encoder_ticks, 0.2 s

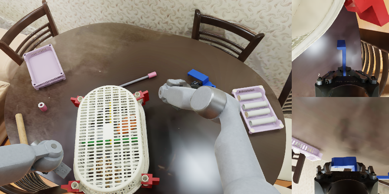R joints 5 73 -114 37 -21 -20 -65, 607 -549 40, 19 -86 -47, 88 36 -31, 65. L joints -29 -51 113 -104 9 27 46, 448 275 39, 26 22 -94, -64 77 0, 7. Camera 66 -25 1026, 50 -16 -85, -30 -95 0
2105,2878,756,2469,1808,1818,1304,65,1714,1472,3335,864,2148,2353,2576,7

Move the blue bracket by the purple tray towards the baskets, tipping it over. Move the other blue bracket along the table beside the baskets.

2081,2890,762,2430,1812,1827,1315,24,1735,1465,3333,881,2151,2358,2563,0
